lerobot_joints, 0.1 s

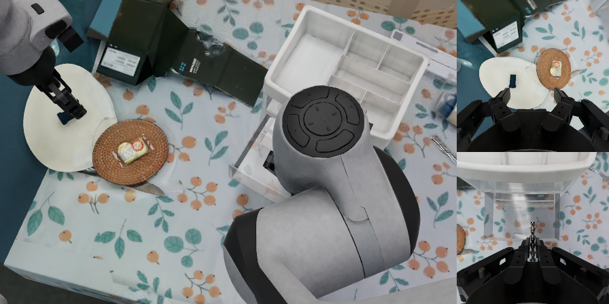R joints 0 -10 33 -151 -8 151 4, 404 -21 188, 23 -4 -97, -18 -98 0, 10. L joints 115 67 -94 -140 70 115 -37, 448 408 169, 15 -9 -98, -52 -86 0, 80. Camera 111 6 862, 42 14 -90, 31 -95 0
{"right_j1.pos": 0.3, "right_j2.pos": -10.4, "right_j3.pos": 32.6, "right_j4.pos": -150.7, "right_j5.pos": -7.9, "right_j6.pos": 151.4, "right_j7.pos": 4.5, "right_grip.pos": 12, "left_j1.pos": 115.4, "left_j2.pos": 66.6, "left_j3.pos": -94.4, "left_j4.pos": -140.4, "left_j5.pos": 70.1, "left_j6.pos": 115.2, "left_j7.pos": -37.2, "left_grip.pos": 94}

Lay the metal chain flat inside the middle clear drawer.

{"right_j1.pos": -2.6, "right_j2.pos": -2.1, "right_j3.pos": 34.3, "right_j4.pos": -143.4, "right_j5.pos": -17.0, "right_j6.pos": 151.2, "right_j7.pos": 11.0, "right_grip.pos": 0, "left_j1.pos": 115.4, "left_j2.pos": 66.7, "left_j3.pos": -94.7, "left_j4.pos": -140.2, "left_j5.pos": 69.8, "left_j6.pos": 114.8, "left_j7.pos": -36.6, "left_grip.pos": 93}
